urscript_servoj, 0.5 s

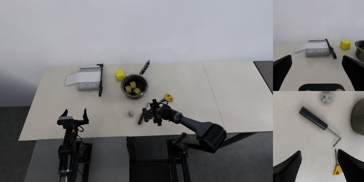R joints 43 69 -31 -8 36 -53, 200 -163 118, 31 13 -94, 93 14 33, 73. L joints 5 0 0 -3 14 7, 189 304 221, 99 3 -17, 2 -100 -7, 100. Camera -191 -31 1031, 53 -3 -85, -5 -100 0
servoj([0.7529, 1.2126, -0.5374, -0.1443, 0.6210, -0.9319]) # right
rq_move(69) # right
servoj([0.0788, 0.0061, -0.0082, -0.0453, 0.2468, 0.1150]) # left
rq_move(0) # left

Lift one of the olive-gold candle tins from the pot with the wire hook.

servoj([0.8780, 1.4427, -0.6905, -0.2206, 0.6914, -1.1775]) # right
rq_move(85) # right
